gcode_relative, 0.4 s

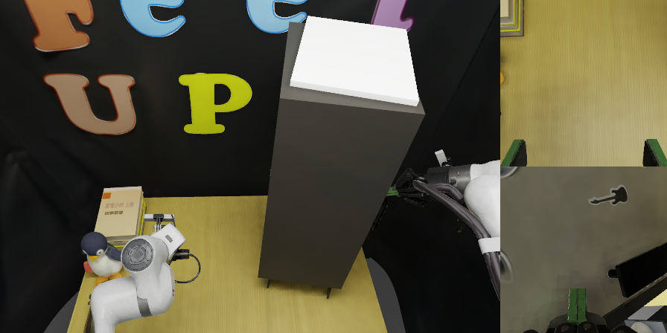R 419 -272 639, 41 66 -63, -32 -54 -78, 0. L 353 379 421, 51 -1 -86, 1 -100 1, 91. Camera -246 191 1418, 70 -6 -71, -4 -100 4

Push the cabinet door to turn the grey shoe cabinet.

T1 G91 G1 X0.8 Y7.0 Z0.1 A0.0 B0.0 C0.0 S0.2
